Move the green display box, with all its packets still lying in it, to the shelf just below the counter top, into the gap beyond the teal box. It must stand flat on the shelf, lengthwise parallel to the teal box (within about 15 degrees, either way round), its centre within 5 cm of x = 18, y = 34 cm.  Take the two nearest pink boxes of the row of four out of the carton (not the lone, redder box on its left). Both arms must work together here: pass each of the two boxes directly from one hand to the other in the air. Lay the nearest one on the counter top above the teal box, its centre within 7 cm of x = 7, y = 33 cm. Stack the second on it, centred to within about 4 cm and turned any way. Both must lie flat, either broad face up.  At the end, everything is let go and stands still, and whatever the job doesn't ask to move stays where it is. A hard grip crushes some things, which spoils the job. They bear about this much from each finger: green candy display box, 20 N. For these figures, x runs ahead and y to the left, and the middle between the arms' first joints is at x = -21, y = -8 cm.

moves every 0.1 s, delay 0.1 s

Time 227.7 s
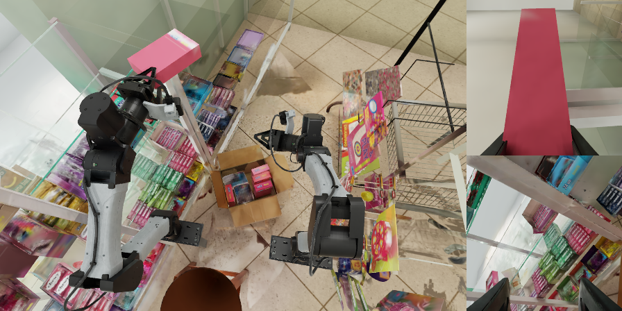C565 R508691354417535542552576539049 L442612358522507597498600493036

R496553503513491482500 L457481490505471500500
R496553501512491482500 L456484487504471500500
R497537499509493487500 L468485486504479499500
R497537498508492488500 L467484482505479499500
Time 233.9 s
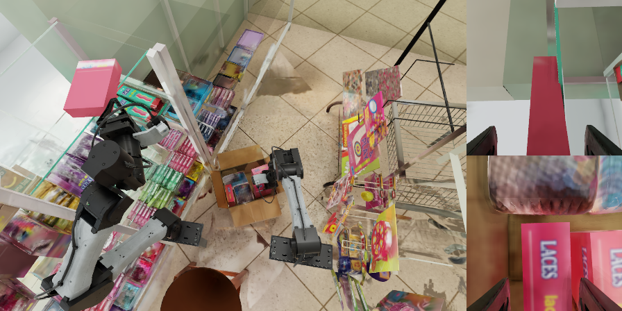C565 R517832354460591488473501596049 L424617337470501595499600499062

hold
hold
hold
hold
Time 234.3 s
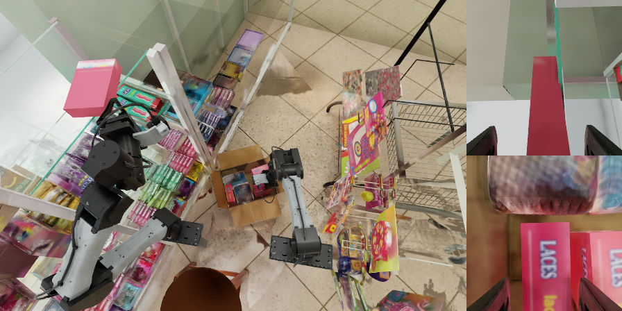C565 R517832354459591488472500596049 L424617337470501595499600499062

hold
R499502500
R499505499
R500507499
R500507498
R499507499499499500500
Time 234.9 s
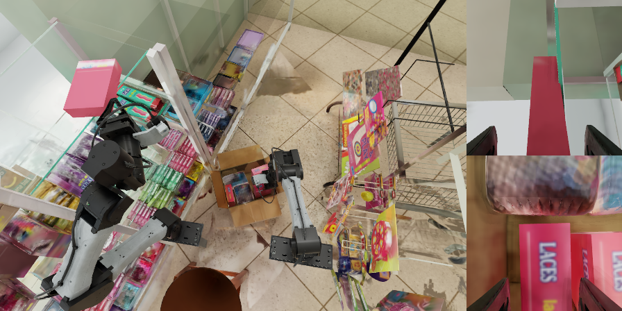C565 R517834353459590488472501596049 L424617337470501595499600499062

R499507500
R499508501
R499508500
R499507500
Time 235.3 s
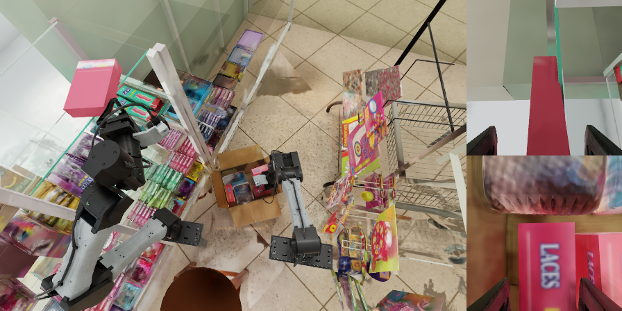C565 R517837354459590487472501596049 L424617337470501595499600499062

R499507500
R499507502
R499507502
R499505501
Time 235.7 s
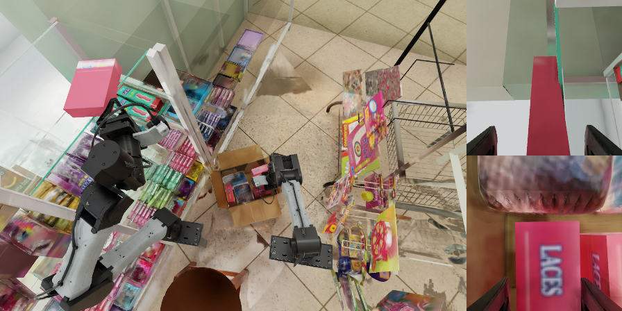C565 R517839354459590487472501596049 L424617337470501595499600499062

R499502501
hold
R499499502
hold
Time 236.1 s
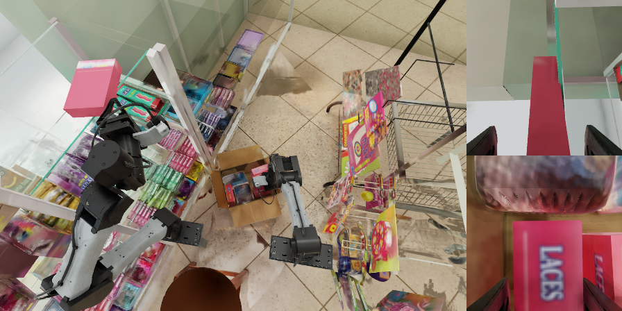C565 R517840354459590487472501596049 L424617337470501595499600499062

hold
R499500501501500500494
R499501501501500500494
R500500501501500500488
R500499501501500500488
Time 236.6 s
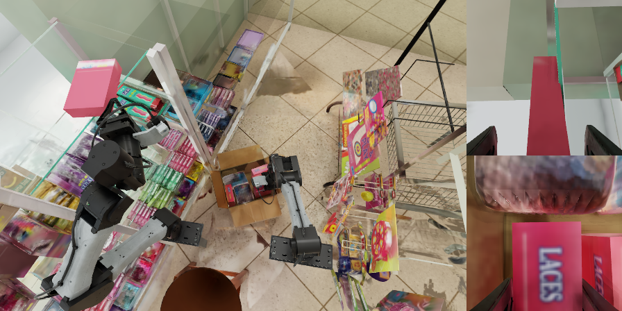C565 R516840354459590487471501596039 L424617337470501595499600499062

R500487501501500500488
R500474501501500500488
R500460502500500500488
R499447513502500500488
